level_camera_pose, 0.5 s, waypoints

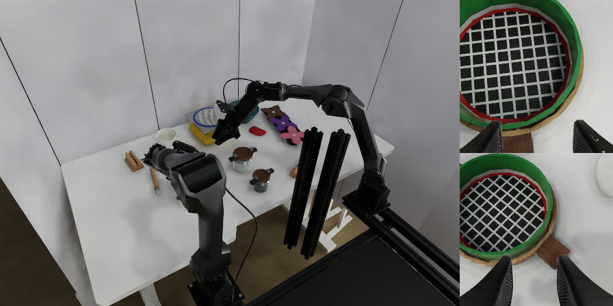R -45 717 900, -63 74 -23, -33 1 94, 28. L -136 762 739, 26 86 44, 88 -1 -48, 44. Camera 848, 0 66 75, 100 0 0
R489679475437574477467501594028 L466690435526586544588499452044

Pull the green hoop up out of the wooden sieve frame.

R476686474432571482474500597026 L459696429519587546593499463045
